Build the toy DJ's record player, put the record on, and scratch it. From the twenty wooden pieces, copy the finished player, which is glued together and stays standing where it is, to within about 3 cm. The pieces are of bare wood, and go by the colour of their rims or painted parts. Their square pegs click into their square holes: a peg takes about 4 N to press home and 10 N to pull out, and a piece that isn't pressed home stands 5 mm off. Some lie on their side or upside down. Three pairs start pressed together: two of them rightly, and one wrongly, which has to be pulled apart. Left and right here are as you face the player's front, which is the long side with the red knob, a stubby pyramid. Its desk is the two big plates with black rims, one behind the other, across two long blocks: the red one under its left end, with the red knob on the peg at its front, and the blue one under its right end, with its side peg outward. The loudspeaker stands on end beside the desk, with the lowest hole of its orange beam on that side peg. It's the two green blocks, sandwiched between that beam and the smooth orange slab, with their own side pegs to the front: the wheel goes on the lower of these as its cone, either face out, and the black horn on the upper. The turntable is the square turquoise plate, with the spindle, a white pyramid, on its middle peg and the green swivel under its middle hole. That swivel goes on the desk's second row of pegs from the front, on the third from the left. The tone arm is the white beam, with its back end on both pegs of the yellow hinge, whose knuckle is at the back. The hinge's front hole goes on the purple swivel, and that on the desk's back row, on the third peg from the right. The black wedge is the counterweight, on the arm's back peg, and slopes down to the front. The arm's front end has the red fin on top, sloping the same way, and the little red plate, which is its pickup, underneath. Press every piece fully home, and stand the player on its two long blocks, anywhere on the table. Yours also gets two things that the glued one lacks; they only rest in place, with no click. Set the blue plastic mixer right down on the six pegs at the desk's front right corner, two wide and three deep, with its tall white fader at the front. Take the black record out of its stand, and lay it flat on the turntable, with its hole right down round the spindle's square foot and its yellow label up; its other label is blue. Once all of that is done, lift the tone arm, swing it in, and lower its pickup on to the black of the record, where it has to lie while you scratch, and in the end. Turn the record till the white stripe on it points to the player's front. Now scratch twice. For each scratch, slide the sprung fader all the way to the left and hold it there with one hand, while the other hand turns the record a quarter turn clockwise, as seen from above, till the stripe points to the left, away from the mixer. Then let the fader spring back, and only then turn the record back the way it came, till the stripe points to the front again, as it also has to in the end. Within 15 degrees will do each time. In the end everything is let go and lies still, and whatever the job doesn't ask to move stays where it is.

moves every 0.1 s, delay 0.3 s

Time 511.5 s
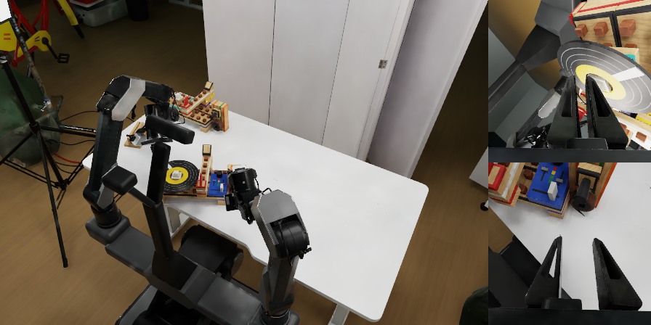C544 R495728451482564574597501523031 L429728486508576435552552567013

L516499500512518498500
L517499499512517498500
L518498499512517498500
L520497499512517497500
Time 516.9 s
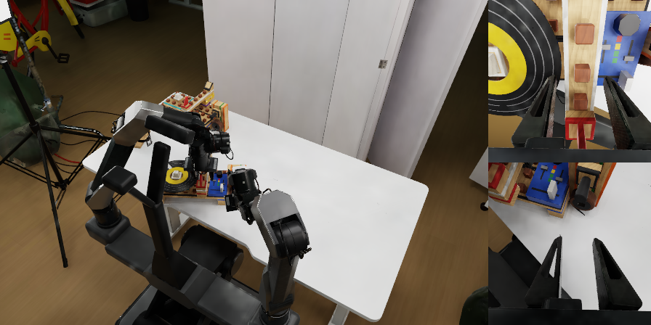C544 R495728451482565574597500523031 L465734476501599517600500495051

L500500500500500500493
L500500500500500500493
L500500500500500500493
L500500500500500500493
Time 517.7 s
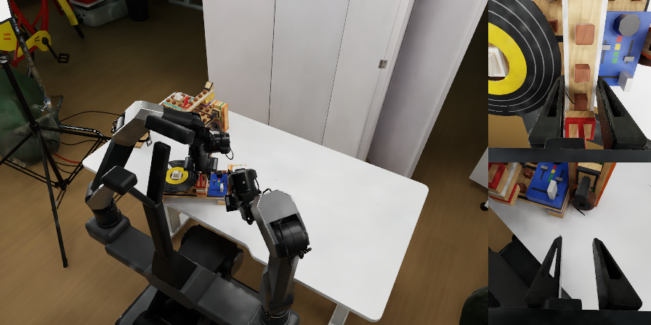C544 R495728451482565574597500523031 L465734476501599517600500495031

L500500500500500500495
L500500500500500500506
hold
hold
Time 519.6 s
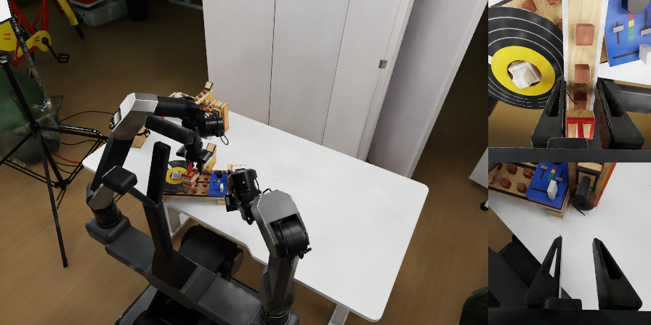C544 R495728451482565574597500523031 L458729479499600498591500458031

L498502501502504498500
L498504501504504497500
L499503500504503497500
L500503500504501498500
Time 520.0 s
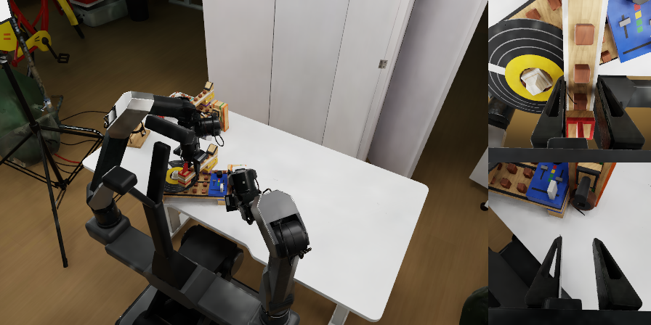C544 R495728451482565574597500523031 L456730480500600499586500448031

L501504500504500498500
L501502500503500498500
hold
hold
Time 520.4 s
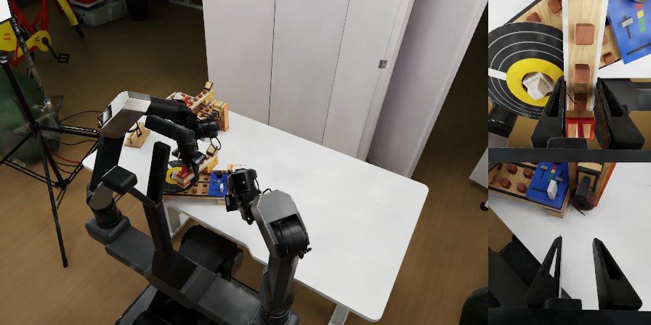C544 R495728451482565574597500523031 L455731480503600504584499446031

hold
R493500506500501500490 L501500500501500499520
R485501512500502501490 L501500501501500499520
R478502517500501501494 L499498499500500501513
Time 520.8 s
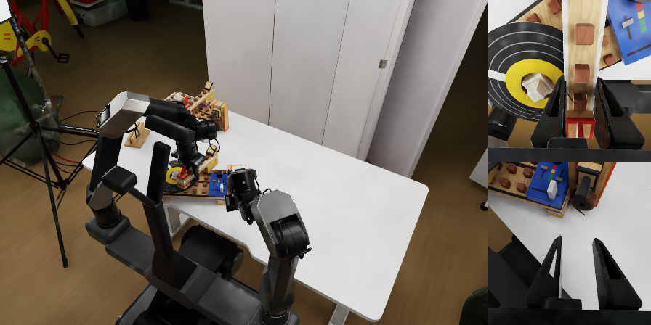C544 R495728451482565574597500523031 L455731480504600505584499446031

R476503519 L499496499
R479504519 L500490499
R483506518 L501485499
R488506516 L502477500499505499500
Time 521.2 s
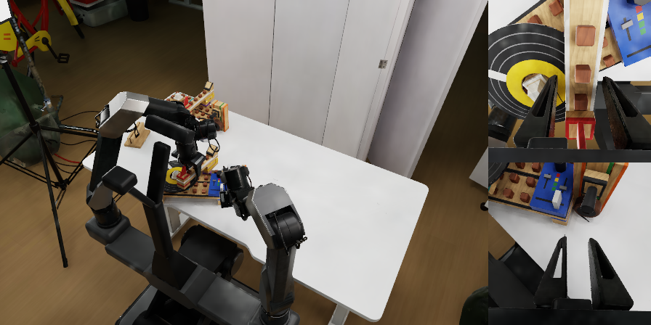C544 R490729456484565575598501520021 L455730480504600506585500447050

R490505515 L502472501498509499500
R491504512 L504477502497514499500
R492504511 L505485505497517498500
R493503509 L504490505498517498500
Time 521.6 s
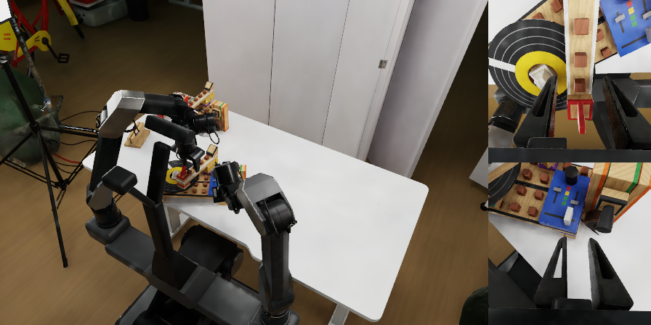C544 R485732462484565574598501521021 L455722480505600504580499441050

R494502508 L503491505498517498500
R495502507 L503491504498518498500
R495502507 L503493505499518498500
R495503507 L502495505499517498500
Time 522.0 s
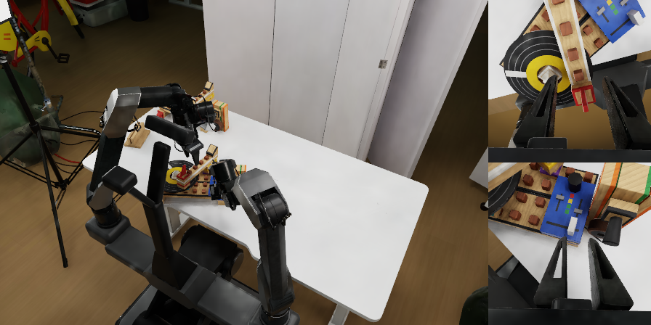C544 R483733466484565574598501521021 L457716481509600500561494421050

R494502507 L501495505498517498500
R494503506501501500500 L499497504498518499500
R494503506 L499498504498518499500
R496502504 L499500504498518498500
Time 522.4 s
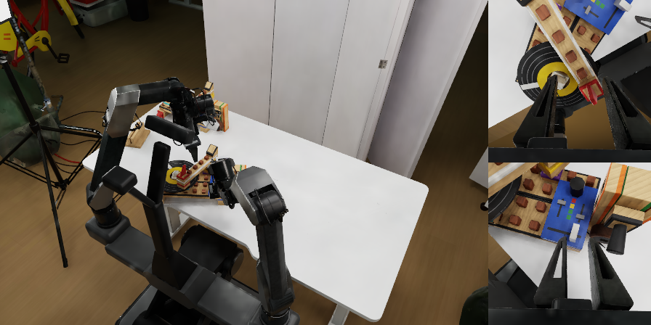C544 R482734468484565574598501521021 L457713482511599496537492407050

R498500502 L499501504498517498500
R498498501 L497502504498517498500
R498498501 L497502503498518498500
R498498501 L497502503498517498500
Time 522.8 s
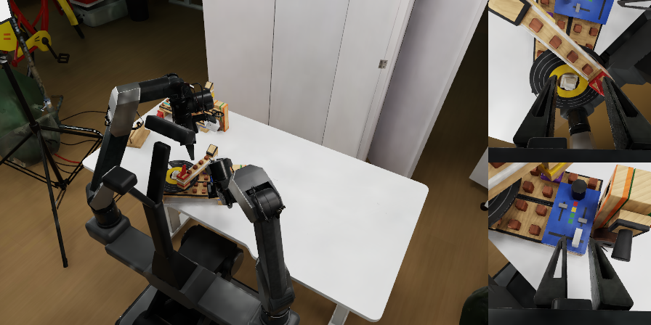C544 R481735469484564575598501520021 L457712484513599491509489401050

R498499501 L497503503498517498500
L496504503498517498500
L496504503498517498500
L496503503498517497500
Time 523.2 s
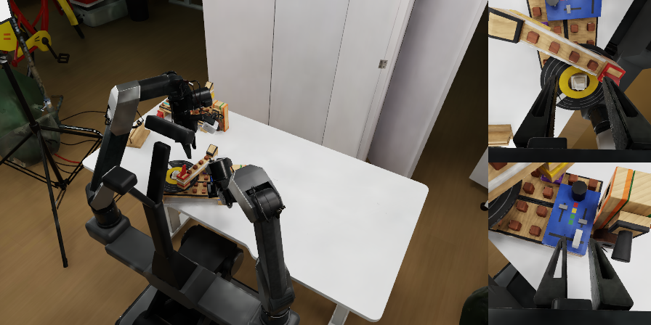C544 R481735469484564575598501520021 L457712485514598486481489402050

L496503503498517496500
L496504502498517496500
L496504502498517496500
L496504502498518496500
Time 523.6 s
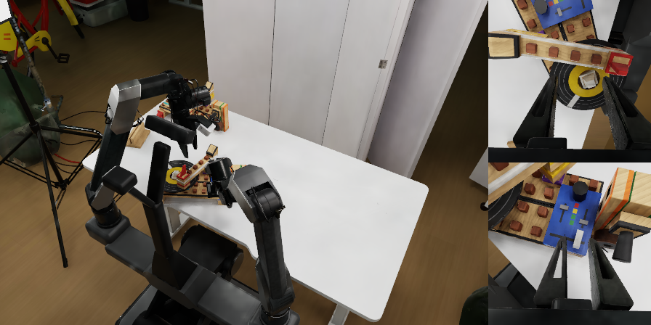C544 R481735469484564575598501520021 L455713485515597480455489411050

L495504502498517496500
L493505501497517496500
L492506500497517496500
L490508499496517497500
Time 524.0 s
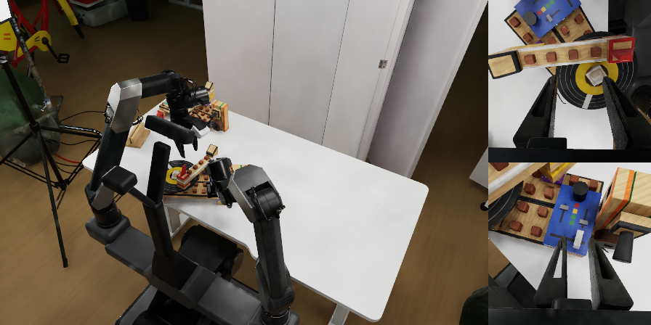C544 R481735469484564575598501520021 L454714486515596475432492427050

L490509498496517497500
L488510497495516497500
L487510496494516497500
L485511494494516496500
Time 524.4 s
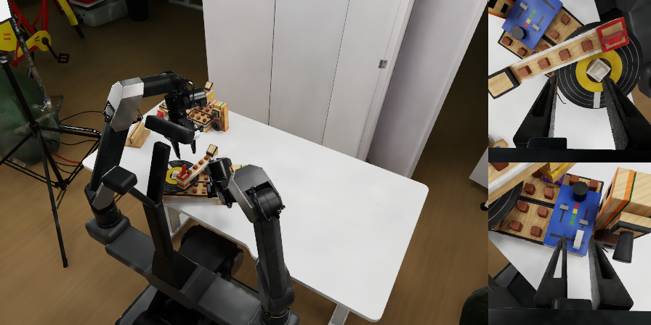C544 R481735469484564575598501520021 L451717486513594467414494449050

L484511493493516496500
L486511493494513497500
L488511495494511497500
L492510496496508497500
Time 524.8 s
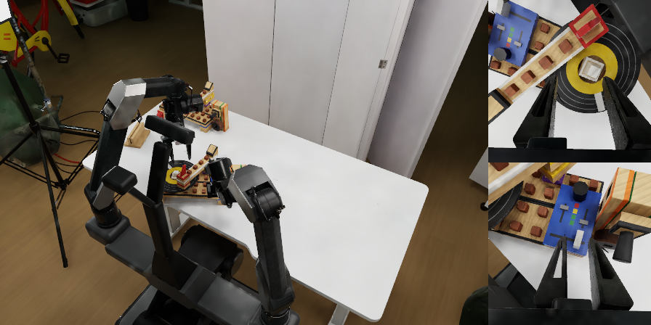C544 R481735469484564575598501520021 L445721483509590457404497473050

L494510497497504499500
L497509498498502499500
L498509499498501499500
L499508499
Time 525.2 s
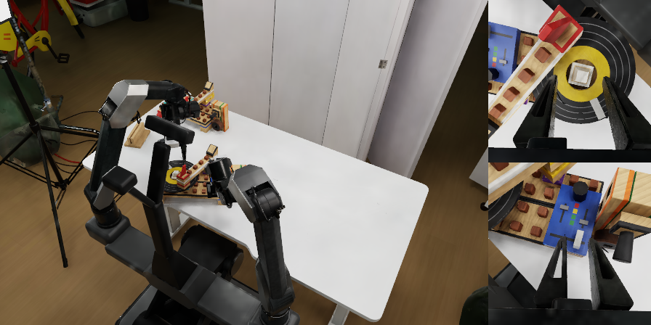C544 R481735469484564575598501520021 L442725482506587451401499486050

L499508499
L499507500
L499507500
L499507500
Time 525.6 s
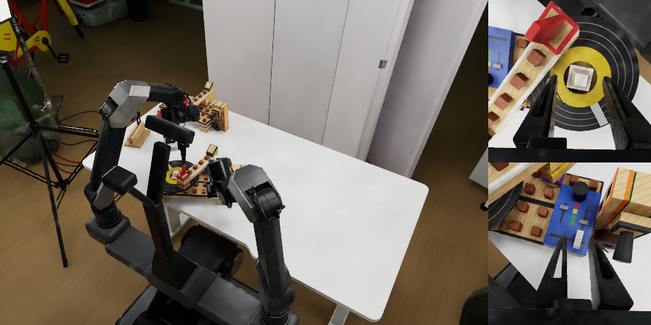C544 R481735469484564575598501520021 L442729481506587450401500487050

L499508499
L499505499
L499502499
hold
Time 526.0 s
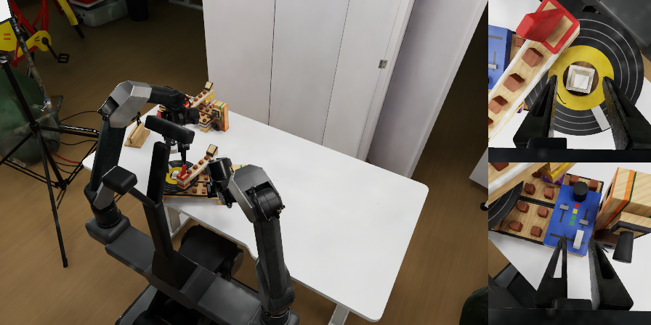C544 R481735469484564575598501520021 L442731481507587450401500487050

hold
R500499501 L499507501
R501498501499499500500 L498514502
R501500501 L497514502500501501500
R501503500 L498511501
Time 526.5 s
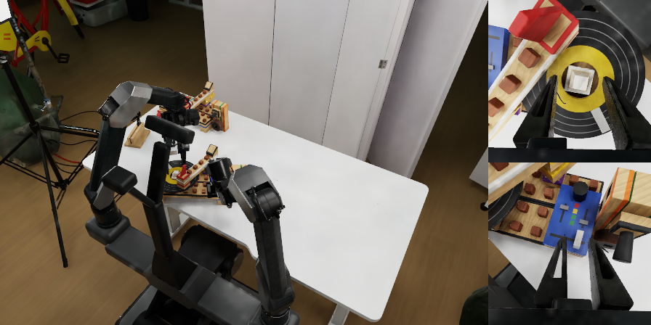C544 R481735469484564575598501520021 L441732481507586450401500487050

R501509500 L499508501
R502514500 L498507501500500502500
R502513498 L499506501
R502511498 L499506501500492502500
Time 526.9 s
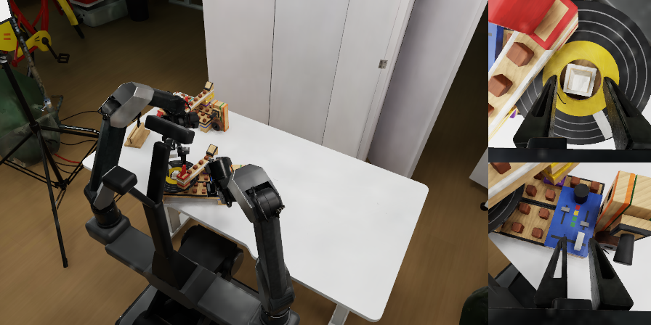C544 R480735470483563576598502520021 L441736482507587450401501487050

R502510499 L498506501500484502500
R502508499 L497506500500482501500
R502505499 L497506500500482501500
R501501499 L497506500500481502500
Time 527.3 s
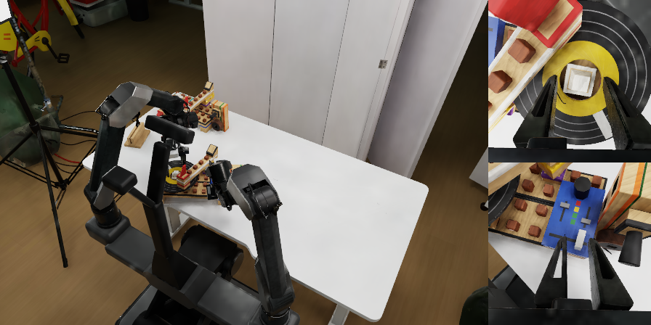C544 R480739470483564575598502520021 L441736482512587451403500475050

R501501499 L497506500500481502500
R502501499 L496507500500482502500
R502501499 L496507499500481502500
L496507499500481502500
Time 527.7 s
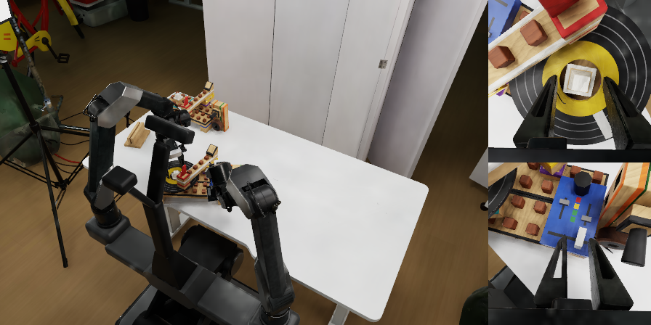C544 R480740470484564575598501520021 L441736482525586457414500449050

L496507499500482503500
L495507499500482503500
L495508499500481503500
L494508499501481504500
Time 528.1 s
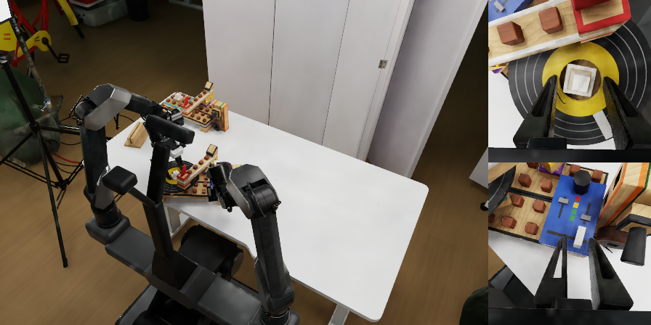C544 R481740470484564575598501520021 L441736482537586465432499427050

L494508498501481504500
L493509498501481504500
L493509498500482504500
L493509498500482505500
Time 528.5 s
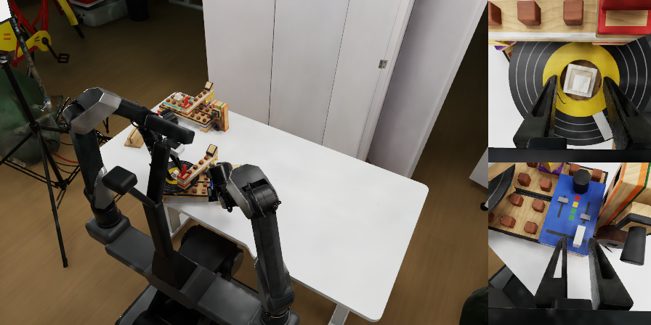C544 R481740470484565575598501520021 L441736482545586476456499410050

L492510498500481505500
L491510497500481505500
L491510496500482505500
L491511496499482505500
